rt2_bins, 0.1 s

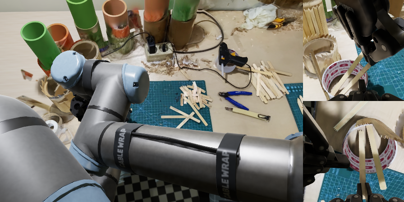R 338 43 81, 5 -32 -95, 94 33 -6, 8. L 293 69 61, 83 -13 -54, -16 -99 0, 0. Camera 76 -4 767, 39 -5 -92, -5 -100 3

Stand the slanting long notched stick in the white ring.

0 128 128 128 128 128 128 254 128 128 128 128 128 128 255
